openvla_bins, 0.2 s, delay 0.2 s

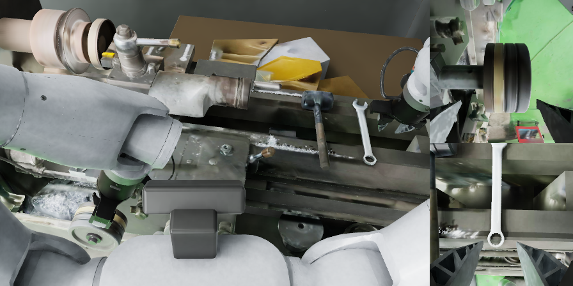R 401 -31 823, 4 41 91, 99 12 -10, 35. L -221 122 700, -45 54 71, -15 74 -65, 78. Camera 676, 2 -67 -74

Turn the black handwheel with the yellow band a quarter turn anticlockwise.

128 128 128 128 128 128 117 128 132 134 128 128 128 123
